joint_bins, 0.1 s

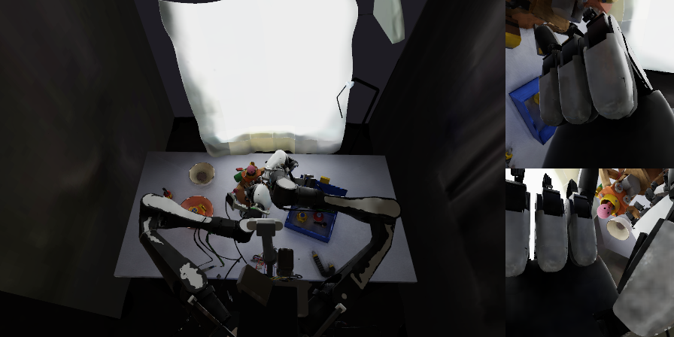R joints 18 -80 39 -49 -84 -34, 387 -90 303, -2 -20 -98, -95 -29 7, 65, tips 31 119 77, 34 29 83, 22 77 10, 38 76 -3, 52 74 -17. L joints 24 -76 30 90 69 11, 367 64 152, 13 18 -97, 83 -56 0, 62, tips 30 -112 77, 31 -24 80, 21 -71 12, 36 -70 -1, 51 -70 -13. Camera -127 9 1200, 53 3 -85, 4 -100 -2

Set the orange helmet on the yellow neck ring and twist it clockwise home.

128 128 128 128 128 128 190 128 128 128 128 128 128 128 128 128 128 128 128 128 128 128 127 140 124 120 122 120 195 128 128 128 128 128 128 128 128 128 128 128 128 128 128 128
